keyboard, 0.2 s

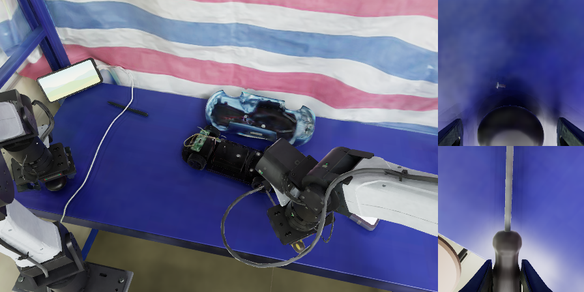R 145 630 264, -4 99 14, 91 -2 41, 22. L -367 681 401, -7 99 14, 91 0 42, 71. Camera 698, 1 81 59, 100 -1 0

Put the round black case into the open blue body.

R> r12 x22
